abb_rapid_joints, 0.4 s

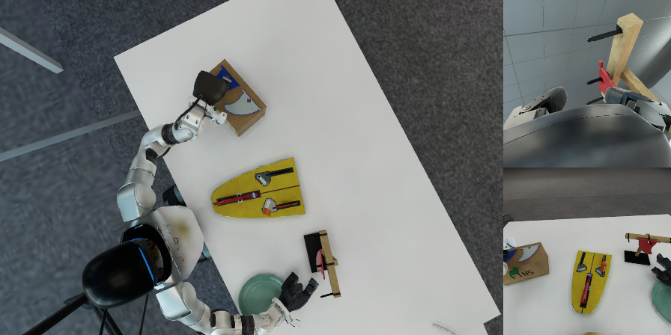R joints -7 -52 4 39 89 31 25, 327 -291 115, 54 47 70, 84 -18 -52, 41, tips -25 57 123, -25 111 123, -53 48 55. L joints -22 49 0 -9 78 37 -63, 309 342 165, 13 2 -99, 90 42 13, 1, tips 21 77 118, 25 96 115, 58 47 55. Camera 298 64 1049, 2 4 -100, 92 -40 0
T_ROB_R: MoveAbsJ [-7.0,-52.1,3.7,39.0,89.2,31.0,25.2], vmax, fine, tool0;
T_ROB_R: g_MoveTo 40.5;
T_ROB_R: Set_thumb [-24.8,56.7,122.6];
T_ROB_R: Set_index [-24.9,111.2,123.2];
T_ROB_R: Set_middle [-53.4,47.6,54.9];
T_ROB_L: MoveAbsJ [-22.1,48.5,0.3,-8.9,77.8,37.0,-63.1], vmax, fine, tool0;
T_ROB_L: g_MoveTo 1.1;
T_ROB_L: Set_thumb [20.6,77.1,117.6];
T_ROB_L: Set_index [24.9,95.8,114.8];
T_ROB_L: Set_middle [58.0,47.0,55.3];

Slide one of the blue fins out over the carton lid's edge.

T_ROB_R: MoveAbsJ [12.4,-50.6,-8.1,2.4,100.6,28.7,2.1], vmax, fine, tool0;
T_ROB_R: g_MoveTo 46.4;
T_ROB_R: Set_thumb [-24.6,57.4,122.5];
T_ROB_L: MoveAbsJ [-35.0,45.0,-5.1,15.2,85.7,41.1,-61.9], vmax, fine, tool0;
T_ROB_L: g_MoveTo 6.8;
T_ROB_L: Set_thumb [20.6,77.2,117.5];
T_ROB_L: Set_index [24.9,95.7,114.8];
